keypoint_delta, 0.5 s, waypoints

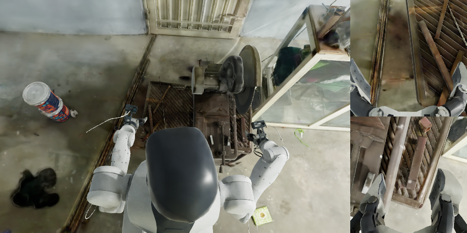R 479 1174 372, -16 67 73, 98 0 21, 69. L -221 1222 489, 14 59 79, 98 2 -19, 126. Camera 1343, 2 93 37, 100 -2 0

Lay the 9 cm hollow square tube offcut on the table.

R489592548558532489519532451
